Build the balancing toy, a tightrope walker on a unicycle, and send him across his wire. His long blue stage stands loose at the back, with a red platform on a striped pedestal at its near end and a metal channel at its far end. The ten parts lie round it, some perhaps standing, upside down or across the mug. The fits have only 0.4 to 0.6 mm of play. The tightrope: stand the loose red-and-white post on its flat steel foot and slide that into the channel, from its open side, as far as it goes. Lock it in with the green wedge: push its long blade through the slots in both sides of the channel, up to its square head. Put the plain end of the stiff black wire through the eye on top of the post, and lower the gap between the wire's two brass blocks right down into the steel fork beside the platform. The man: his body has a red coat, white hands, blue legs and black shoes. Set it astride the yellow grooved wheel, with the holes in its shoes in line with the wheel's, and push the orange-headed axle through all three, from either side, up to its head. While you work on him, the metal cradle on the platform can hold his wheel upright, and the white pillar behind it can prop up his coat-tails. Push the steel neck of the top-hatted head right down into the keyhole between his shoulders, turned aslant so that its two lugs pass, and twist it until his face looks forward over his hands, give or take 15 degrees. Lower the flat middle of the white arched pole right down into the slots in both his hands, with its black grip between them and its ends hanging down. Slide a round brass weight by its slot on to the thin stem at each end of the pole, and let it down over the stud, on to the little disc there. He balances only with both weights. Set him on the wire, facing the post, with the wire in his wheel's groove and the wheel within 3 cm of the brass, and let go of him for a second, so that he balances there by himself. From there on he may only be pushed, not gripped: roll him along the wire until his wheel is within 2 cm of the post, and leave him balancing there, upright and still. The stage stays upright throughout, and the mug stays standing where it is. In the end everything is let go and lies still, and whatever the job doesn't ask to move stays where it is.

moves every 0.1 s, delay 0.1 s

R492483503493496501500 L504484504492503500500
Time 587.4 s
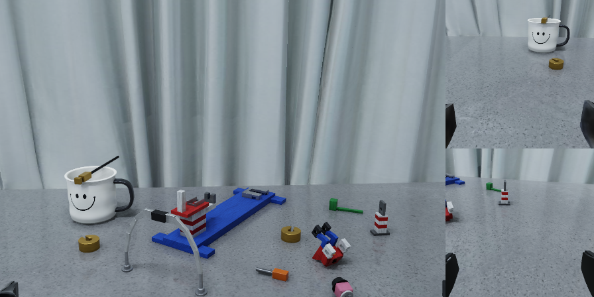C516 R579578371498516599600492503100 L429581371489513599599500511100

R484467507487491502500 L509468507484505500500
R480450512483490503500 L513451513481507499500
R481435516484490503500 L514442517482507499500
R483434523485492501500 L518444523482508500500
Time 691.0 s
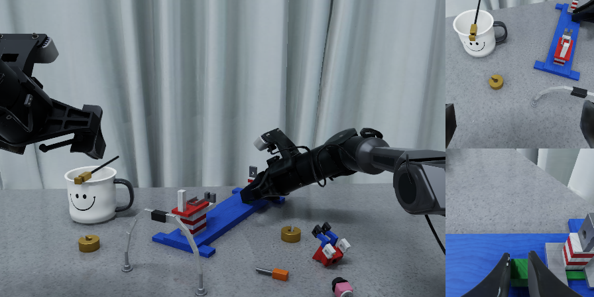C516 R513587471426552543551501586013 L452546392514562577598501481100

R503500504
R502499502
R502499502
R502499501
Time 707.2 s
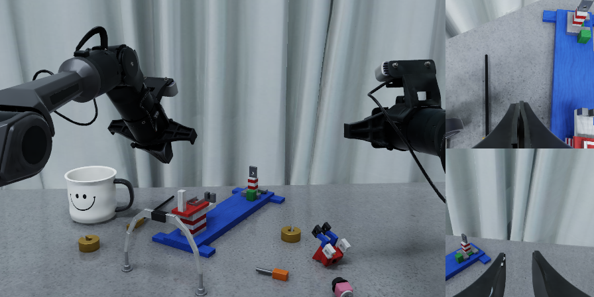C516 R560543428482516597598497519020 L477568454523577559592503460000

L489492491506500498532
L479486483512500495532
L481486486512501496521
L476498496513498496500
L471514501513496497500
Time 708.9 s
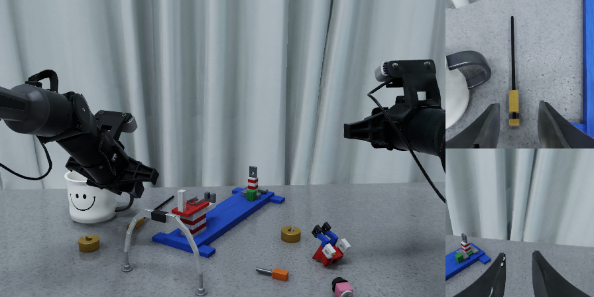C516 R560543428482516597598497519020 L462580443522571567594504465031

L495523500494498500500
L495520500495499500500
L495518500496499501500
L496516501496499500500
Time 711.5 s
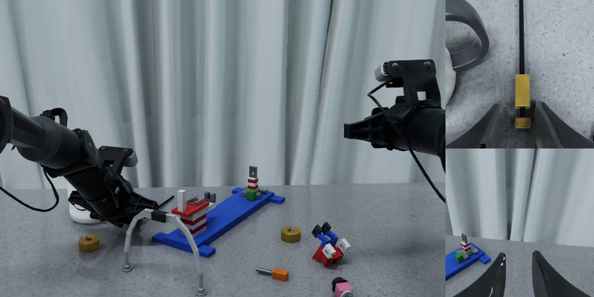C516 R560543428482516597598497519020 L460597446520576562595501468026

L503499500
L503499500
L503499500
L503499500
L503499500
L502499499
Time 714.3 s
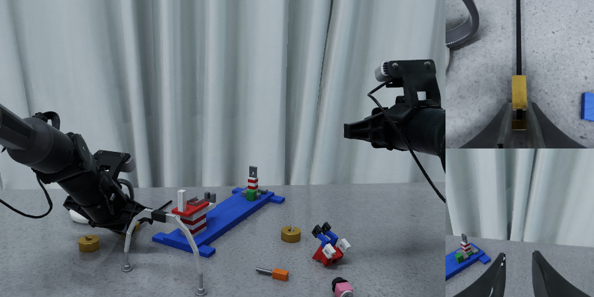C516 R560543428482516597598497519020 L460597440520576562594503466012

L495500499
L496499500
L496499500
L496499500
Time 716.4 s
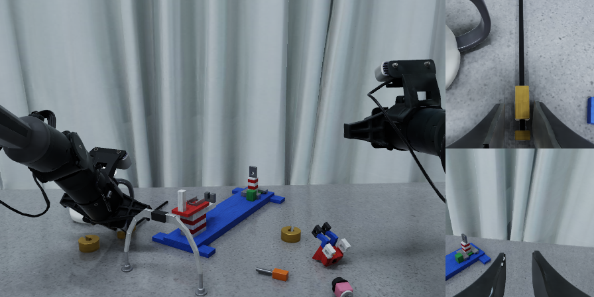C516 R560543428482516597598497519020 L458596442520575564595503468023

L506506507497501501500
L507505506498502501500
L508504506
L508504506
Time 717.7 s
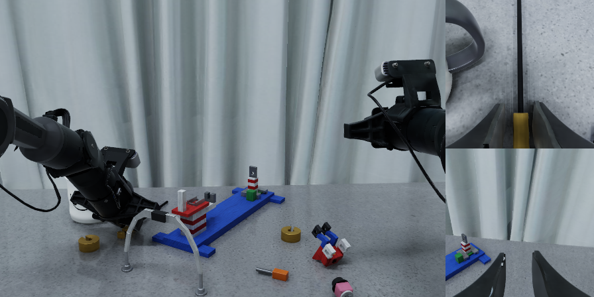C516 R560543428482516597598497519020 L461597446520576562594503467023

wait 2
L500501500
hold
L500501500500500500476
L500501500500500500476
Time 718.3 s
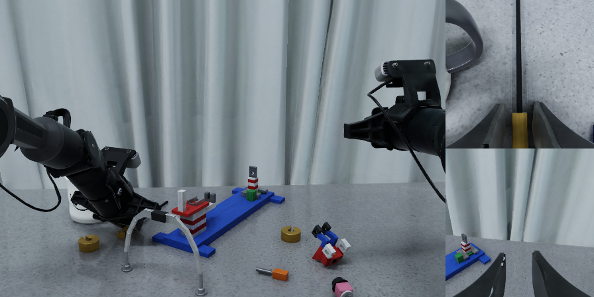C516 R560543428482516597598497519020 L461597446520576562594503466017

L500501500500500500489
L500501500500500500489
L500501500500500500489
hold
L500494498499500500490
L499487495498500500490
L499480494
L498473494
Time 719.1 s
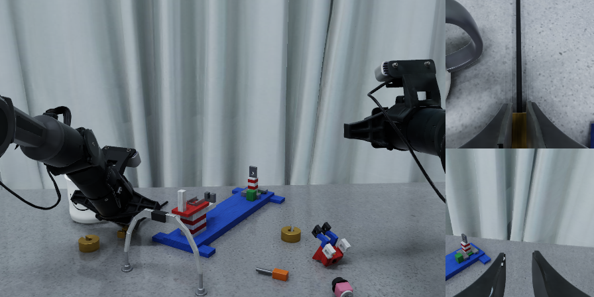C516 R560543428482516597598497519020 L461597446520577560594502466011

L498466498
L498461502504500500490
L498470502504499500490
L497480501503499500490
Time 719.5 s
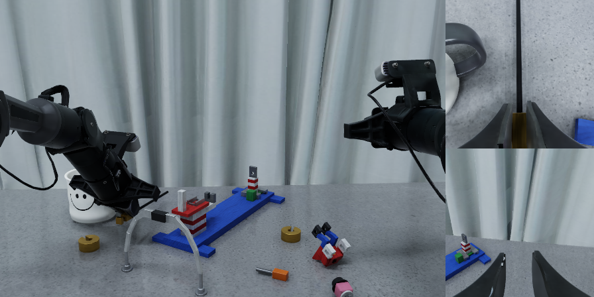C516 R560543428482516597598497519020 L461588445520577560594503466011

L498488501
L498491501
L498490501
L499490502
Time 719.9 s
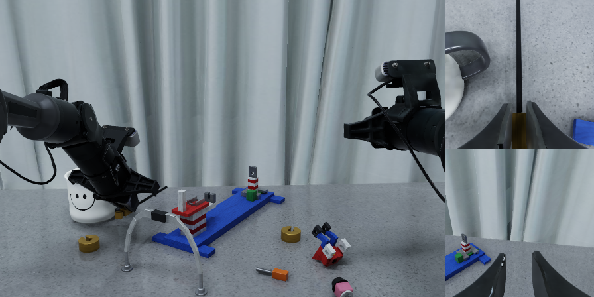C516 R560543428482516597598497519020 L461588445519578560594503466011

L499491501
L499493501
L499497500
hold
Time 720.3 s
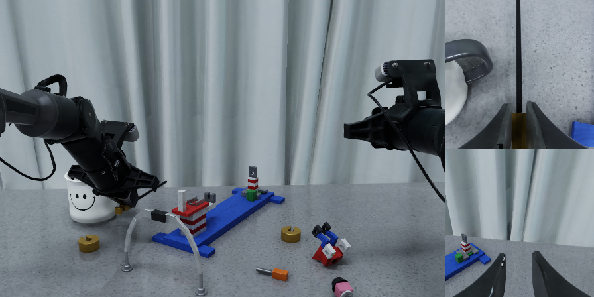C516 R560543428482516597598497519020 L461585445519577561594503466011

hold
hold
R487495504508497500500 L499489497498500500490
R473490508515493500500 L498478493496500500490
R463501509514490501500 L506469493497501500490
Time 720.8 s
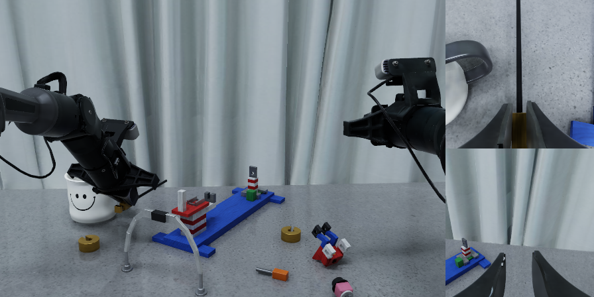C516 R559540429481511598598496520020 L461584445520577560594503466011

R460517509509488501500 L513466494499502500490
R464524507505489501500 L516472495500503500490
R470532504499491500500 L523478493499504501490
R474538502495493500500 L528482493497505501490
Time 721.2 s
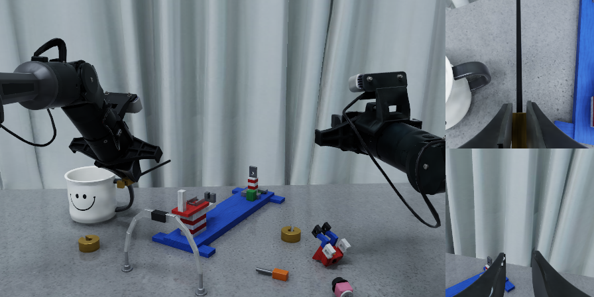C516 R547543432469499595595495531020 L464572444520578560594502465012

R476542502492494499500 L530483493497505501490
R479545501491495498500 L535492496495505501490
R481547500490495497500 L539501498494506502490
R484544498490496496500 L538506499494506502490
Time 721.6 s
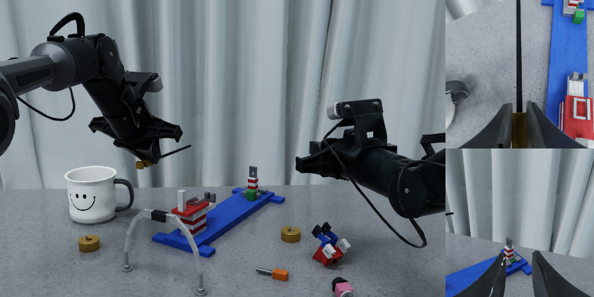C516 R540554433463506593593496537020 L473565443523579557592502460012

R490530498493497497500 L539511504496506502490
R496517498496499499500 L540513509499506501490
R499509498 L537512510500506500490
R500507498 L533515510501505500490
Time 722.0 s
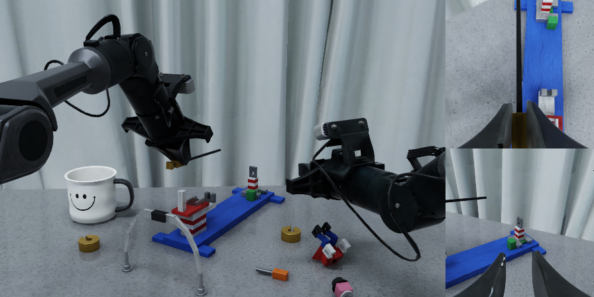C516 R536562432460512591591496541020 L486567445526580554589502454012

R501507498 L528515508501504500490
R501507498 L524514507501504500490
R500506498 L521510508502503499490
R500504499 L516505507502503499490
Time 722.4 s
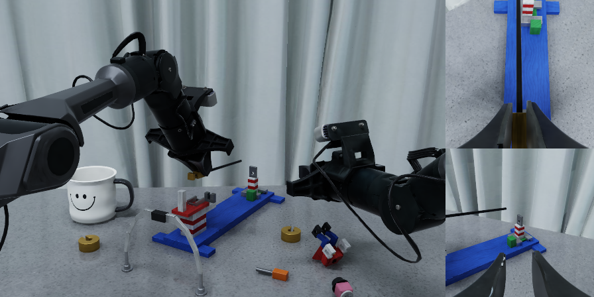C516 R536563432460513591591496541020 L494573448528581552587502450012

R501502500 L511505504
L507505501
L506506499
L506506498
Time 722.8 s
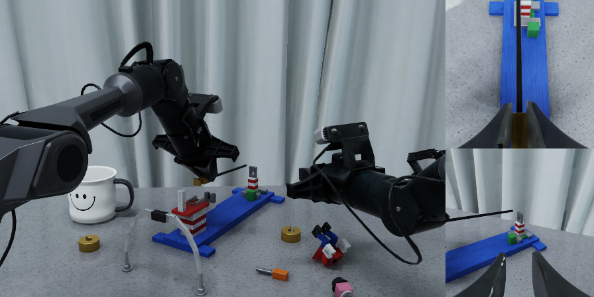C516 R536564432460514591591496541020 L496576449528581552586502450012

L506504497501502500490
L507501497
L506499497
L505498498
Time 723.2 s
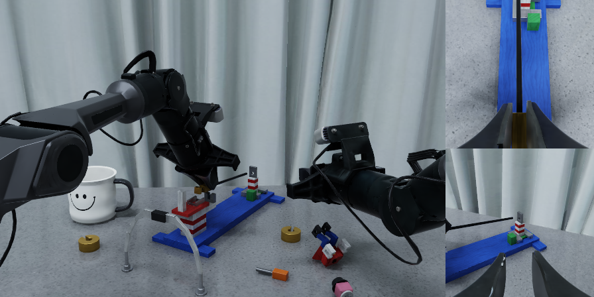C516 R536564432460514591591496541020 L496579449528581551586502449012

L505496498
L505495498
L505495498
L505495497
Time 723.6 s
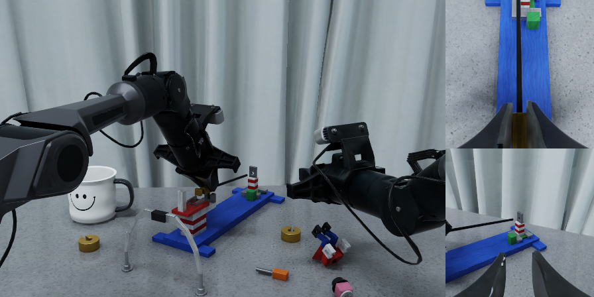C516 R536564432460514591591496541020 L496580449528581551586502449012

L504495498
L502496499
L501498499
hold
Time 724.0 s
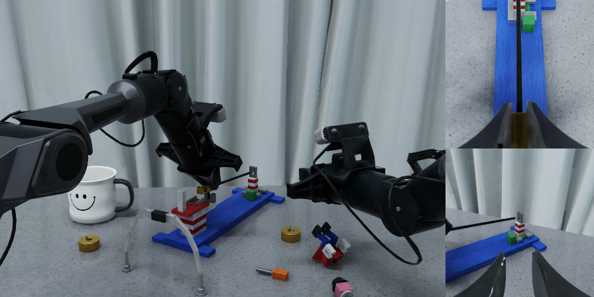C516 R536564432460514591591496541020 L497579449529581552585503448012

hold
hold
hold
hold
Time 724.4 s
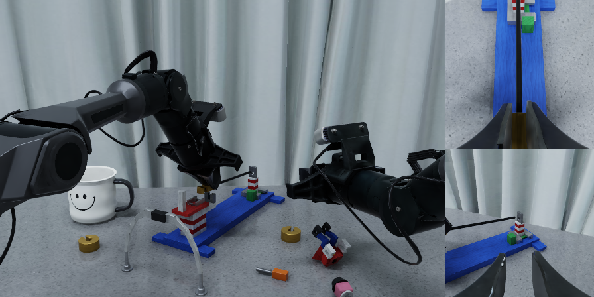C516 R536564432460514591591496541020 L497579449529580552585502448012

hold
hold
hold
hold
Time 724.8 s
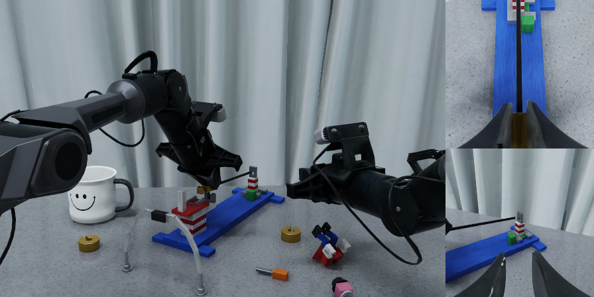C516 R536564432460514591591496541020 L497579449529581552585502448012

hold
hold
hold
hold
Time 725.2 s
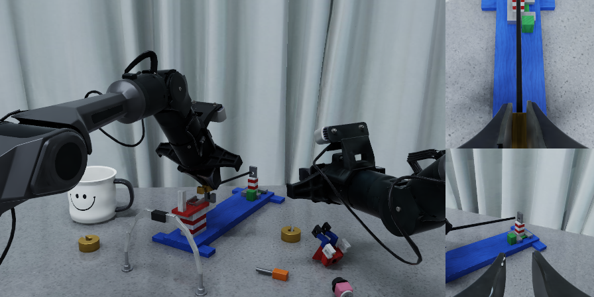C516 R536564432460514591591496541020 L497579449529581552585502448012

L501501501
L502503502499500501490
L503503504
L503504505
L501506503
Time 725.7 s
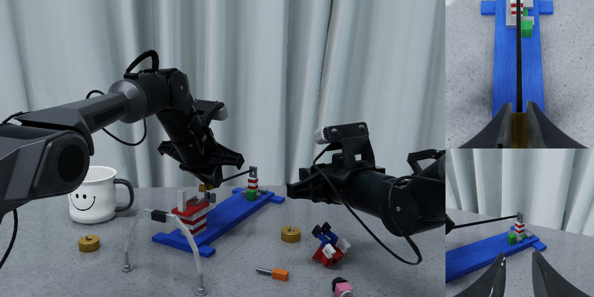C516 R536564432460514591591496541020 L498578449530580552585502448012

L499506502
L499505501
L499504500
L498504500
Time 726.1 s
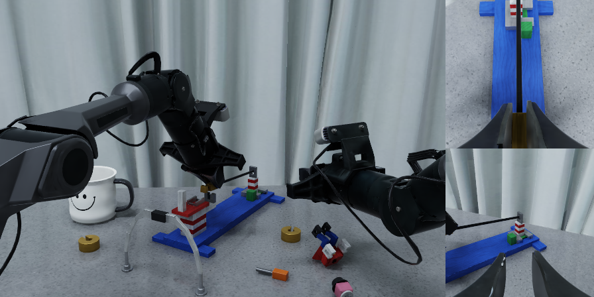C516 R536564432460514591591496541020 L499579450530580552585502447012

L498504500
L498503500
L498502500
hold
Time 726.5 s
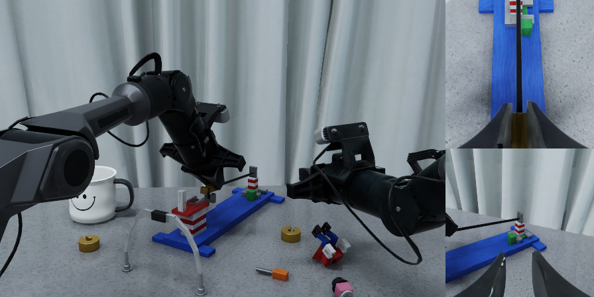C516 R536564432460514591591496541020 L499579450529581551585502448012

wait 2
L500500501
hold
L500500501499499500490
L500501501
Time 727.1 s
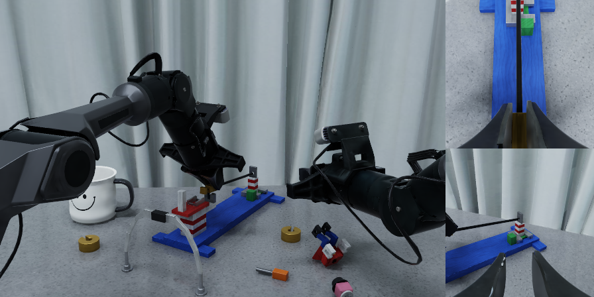C516 R536564432460514591591496541020 L498580450529581551585503448012

L501500501
L501500502
L502500502
L502500502
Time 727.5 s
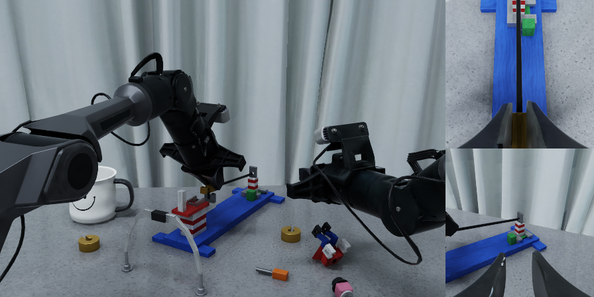C516 R536564432460514591591496541020 L499580451528581551586502448012

L502500502
L502499502
L502499501
hold
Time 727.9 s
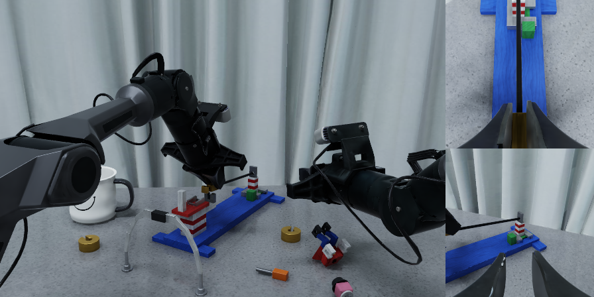C516 R536564432460514591591496541020 L499580451528581551586502448012

hold
hold
hold
hold
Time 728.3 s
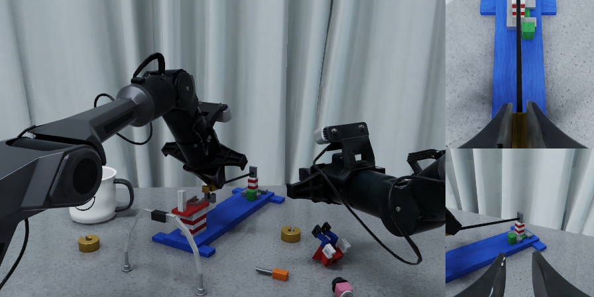C516 R536564432460514591591496541020 L499580451528581551586502449012

hold
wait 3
L501501502
L502501503
L503501505501500499490
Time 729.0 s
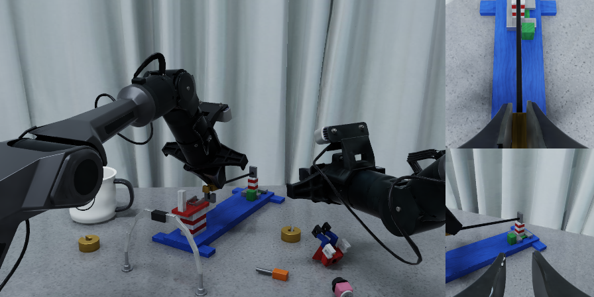C516 R536564432460514591591496541020 L500580452528581551586502449012

L504501505
L503501504
L502500502
hold
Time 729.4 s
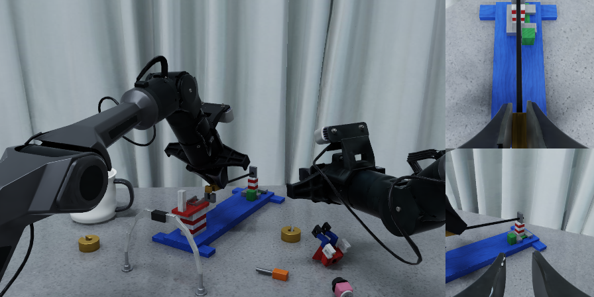C516 R536564432460514591591496541020 L500580453529581551586502449012

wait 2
L500499501501500499490
L500499502502500498490
L500499502503500498490
L499499501
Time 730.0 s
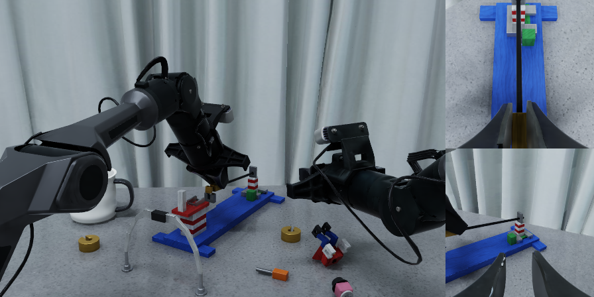C516 R536564432460514591591496541020 L501580454529580552586502449012

L499499500
L499499500
L498499499
L498499499
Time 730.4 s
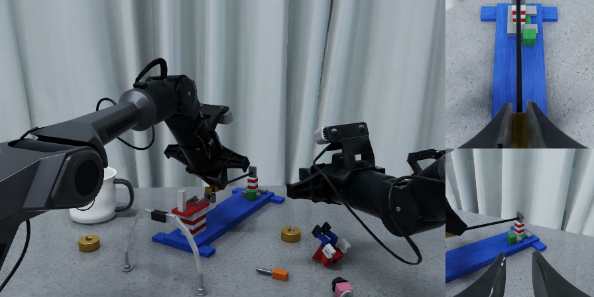C516 R536564432460514591591496541020 L500581453529580553586502449012

L498500499
L498499499
hold
L499499500
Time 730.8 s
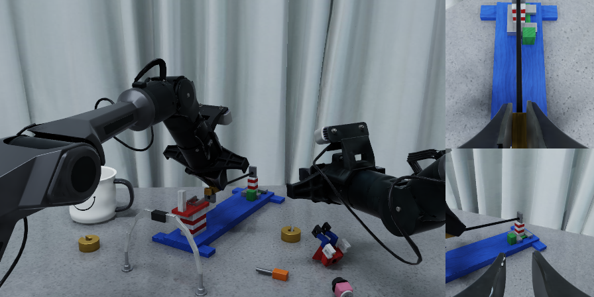C516 R536564432460514591591496541020 L500581453529579553586502449012

L499499501502501499490
L500499501502501498490
L500500502502500498490
L499499502502500498490
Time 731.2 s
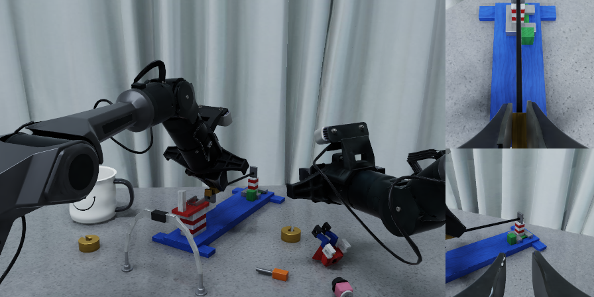C516 R536564432460514591591496541020 L500581453530579554586502448012

L499500503503500498490
L500500503503500498490
L500500503503500498490
L500499503503500498490
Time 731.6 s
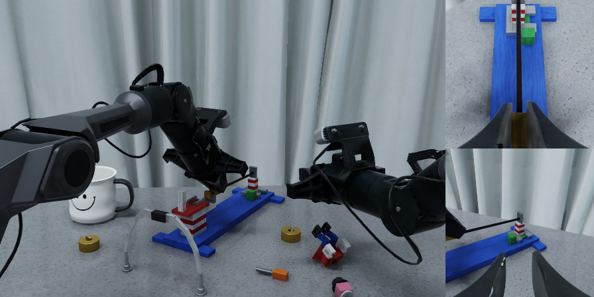C516 R536564432460514591591496541020 L500582453531577555586502448012

L500500503503500498490
L501500503503500498490
L500501503503500498490
L500501503503500498490
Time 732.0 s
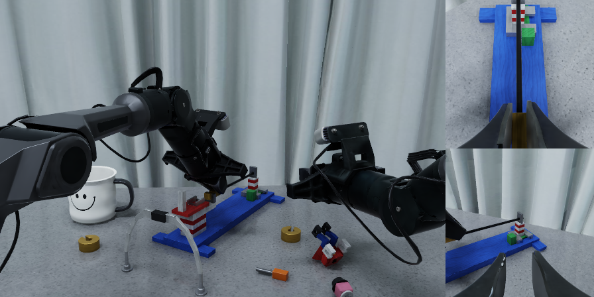C516 R536564432460514591591496541020 L500583453532576556586502448012

L500502502
L500504501
L500503501
L500502501
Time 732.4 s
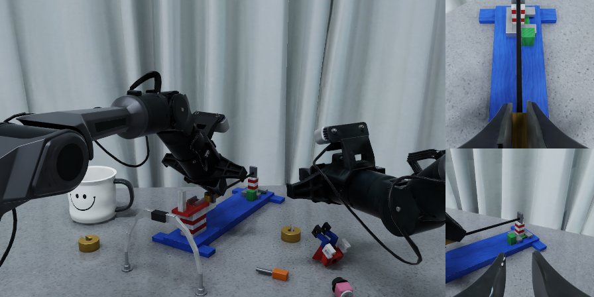C516 R536564432460514591591496541020 L500583453533574558586502448012

hold
hold
hold
hold
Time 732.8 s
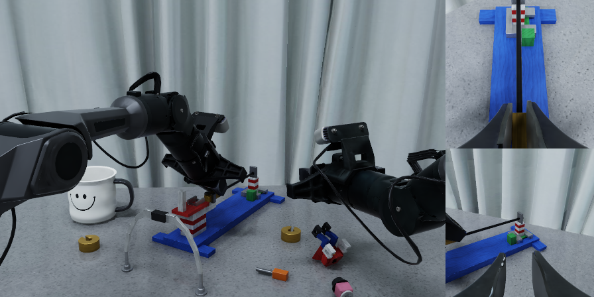C516 R536564432460514591591496541020 L500583453533574558585502448012

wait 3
L500500500500500500514
L500500500500500500509
L500500500500500500505
hold
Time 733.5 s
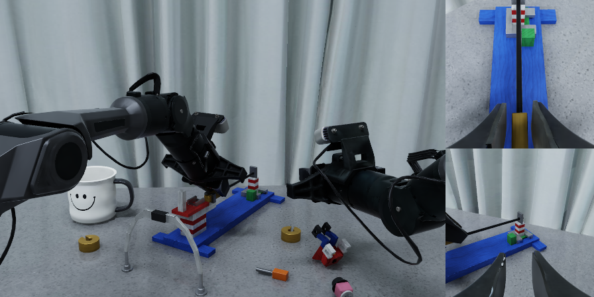C516 R536564432460514591591496541020 L500583453534574558586502448021

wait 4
R500495496495501506506 L495490491
R501490492490502513506 L489481482498500501500
R502491490487503515509 L483470479499500500500
R502491490487503515506 L479462481501499499500
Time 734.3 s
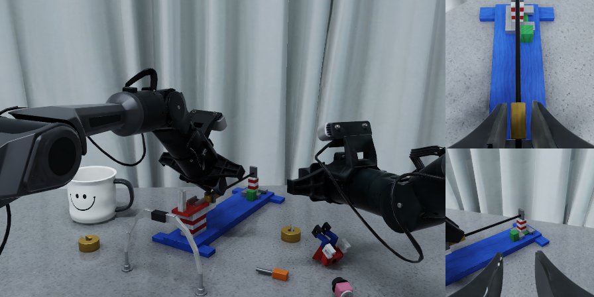C516 R537563430461517590592506539026 L499580450534574558586502448020

R501493492488503513500 L479464483501498499500
R500495492488502511505 L474469485501497499500
R500496492489502511505 L470475484501496498500
R500497492489502511500 L467477484502495498500
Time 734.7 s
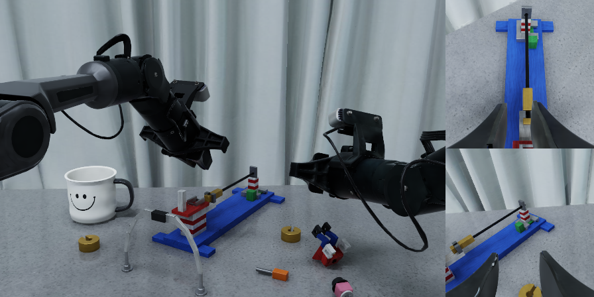C516 R537562427462524589591525532033 L492567445533572561587502450020

R499497494492502507500 L477485489501497499500
R499497494492502507505 L477486489502496499500
R499498493491502508505 L475486486502496498500
R499499491489502509500 L470485483502495498500
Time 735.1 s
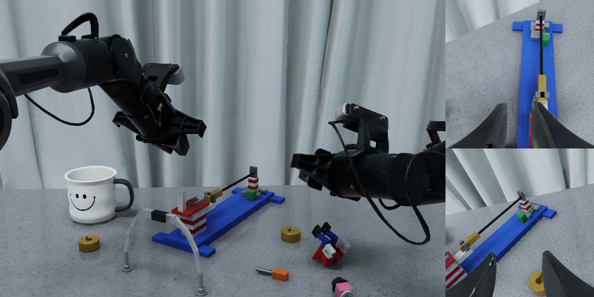C516 R537563425462530588589537526037 L483560440532570564589502454020

R498498493492501506500 L478488489502496498500
R498499492491501506505 L478490488502496498500
R499500491490502507505 L475492484502496499500
R499501490488503509500 L471492480502495498500
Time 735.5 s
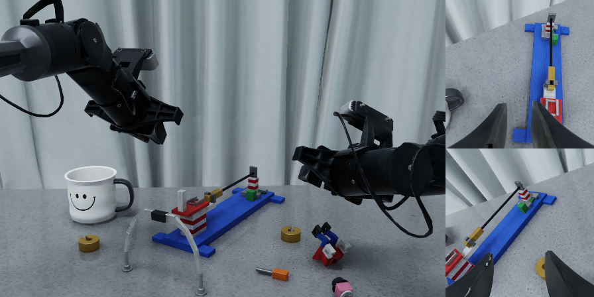C516 R537563422462536585586547519041 L474553434530567568591501459020

R499501492491502506500 L479494487501496499500
R499502492491502506505 L480496486501496499500
R498503490490502506505 L478499482501495499500
R498503488488503507500 L473500477501494499500
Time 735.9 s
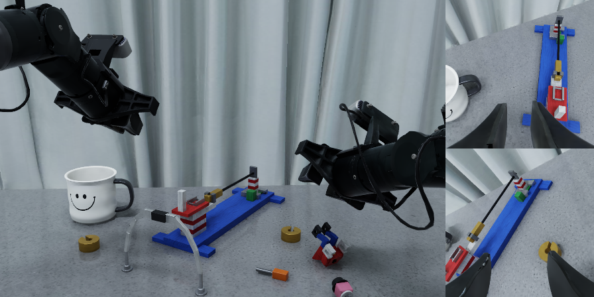C516 R537564420462541583582557510045 L466548426527564572593502463020

R498502491491502505500 L480501486501495499500
R499503490491503505505 L480504485501495499500
R500504489490503504505 L479508482500495499500
R500505488488504505500 L475509477500494499500
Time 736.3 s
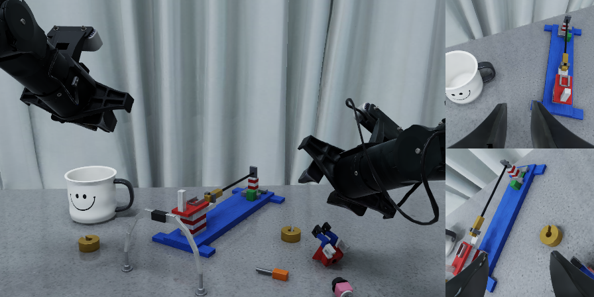C516 R537565417461547579576565499050 L458545417524560576595502469020

R501504490491503503500 L482509486499495499500
R501505490490503503500 L483512485499495499500
R502506489489504503500 L481516482499495499500
R502508487487504504500 L478518477498494499500
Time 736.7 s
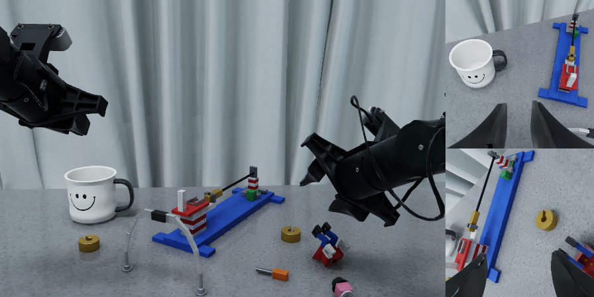C516 R537567413462553576571569488051 L451544408520558579597502474020

R502506489490503503500 L484516486498495500500
R501507488490503502505 L485519486497494500500
R501508486488504503505 L484525482497494499500
R502509485486505504500 L479528477497492499500
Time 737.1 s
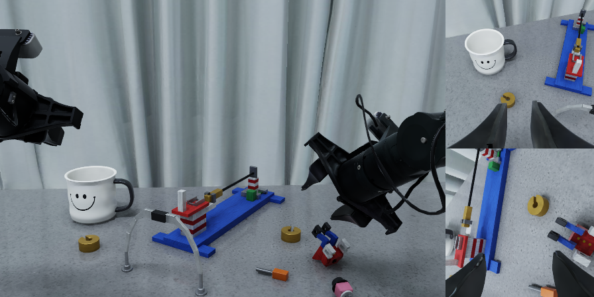C516 R537568410462558572565572476054 L446545397515555582598503480020

R503507488489504501500 L484523487496494500500
R502510484486505503500 L492518500496497500500
R502512479483507505500 L498516509495499499500
R503515473479508505500 L499517511494499499500
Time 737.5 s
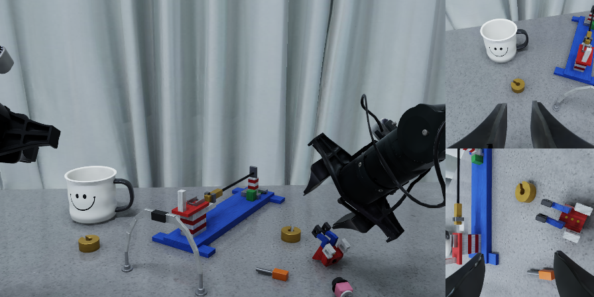C516 R537569406463565567559572463055 L441547390510553584599503486020

R502516470477509506500 L499515512494499499500
R502517469476510505500 L499515513494499499500
R502517467475510505500 L499513512495500499500
R503517466474510504500 L499510509496500500500
